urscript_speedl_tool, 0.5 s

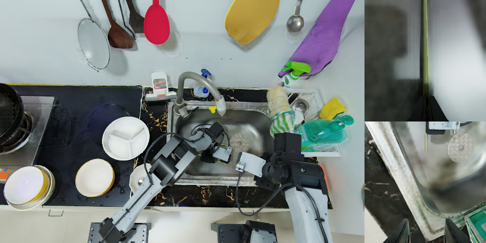R 271 675 138, 4 97 23, 32 -23 92, 31. L 169 984 259, 35 92 -19, -33 -6 -94, 5. Camera 1003, 1 90 43, 100 -1 0

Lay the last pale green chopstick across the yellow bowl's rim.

speedl(in_tool([0.000, 0.000, 0.000, 0.00, 0.00, 0.00]), a=5) # right
rq_move(171) # right
speedl(in_tool([0.005, -0.001, -0.008, 0.00, 0.01, 0.01]), a=5) # left
rq_move(255) # left
